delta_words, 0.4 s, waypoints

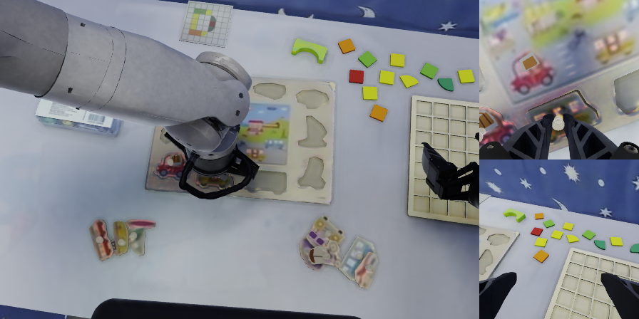R 311 662 250, -18 59 79, 98 3 20, 82. L -46 769 247, 0 100 -2, 89 -1 -45, 10. Camera 794, 0 94 33, 100 0 0

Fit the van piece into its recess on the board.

L right 1 down 3 open 14
